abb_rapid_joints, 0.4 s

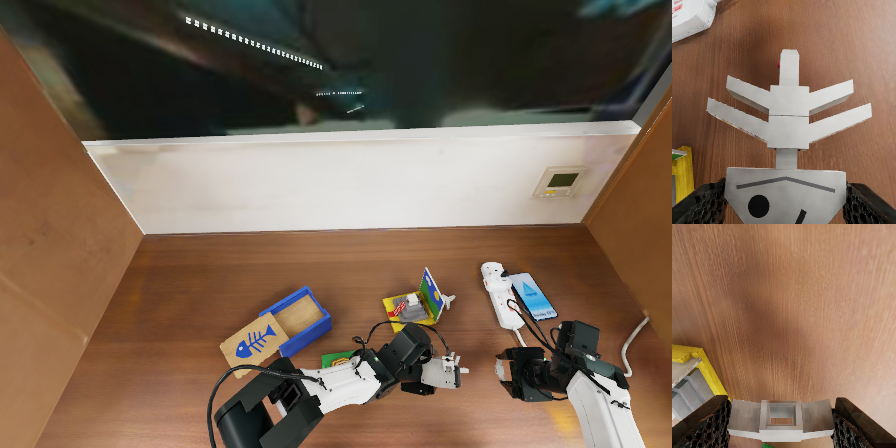R joints -29 65 40 -49 -23 62, 222 -295 104, 40 23 -89, -91 0 -41, 45. L joints -55 101 53 4 14 45, 232 -140 92, 22 -71 -66, -91 9 -41, 51. Camera -49 68 882, 69 2 -72, 0 -100 -3
T_ROB_R: MoveAbsJ [-29.3,65.1,39.7,-49.1,-23.3,61.9], vmax, fine, tool0;
T_ROB_R: g_MoveTo 44.8;
T_ROB_L: MoveAbsJ [-55.1,101.0,53.1,4.4,13.6,45.3], vmax, fine, tool0;
T_ROB_L: g_MoveTo 51.4;

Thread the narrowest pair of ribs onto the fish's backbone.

T_ROB_R: MoveAbsJ [-21.5,59.8,37.1,-46.8,-20.5,74.2], vmax, fine, tool0;
T_ROB_R: g_MoveTo 34.2;
T_ROB_L: MoveAbsJ [-55.1,102.3,55.0,4.1,13.0,44.8], vmax, fine, tool0;
T_ROB_L: g_MoveTo 40.6;
